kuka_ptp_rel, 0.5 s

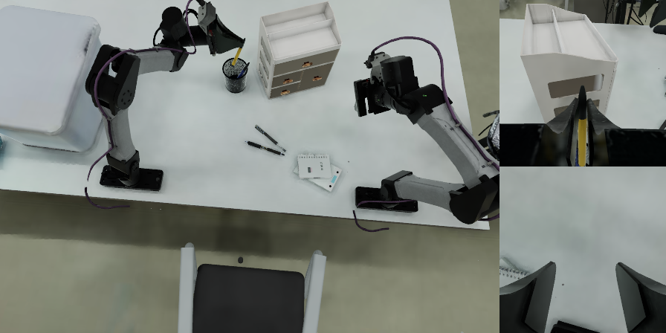R joints 30 62 59 -48 9 4, 245 -306 201, 62 18 -77, 36 -93 8, 67. L joints -21 111 68 54 62 -9, 399 98 246, 11 -99 8, -99 -11 -1, 9. Camera -301 20 1036, 35 1 -94, 8 -100 2

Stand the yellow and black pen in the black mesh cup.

R: GRIP(66.4)
L: PTP_REL {A1 0.14, A2 3.42, A3 -4.29, A4 8.92, A5 0.58, A6 -0.84}
L: GRIP(0.0)
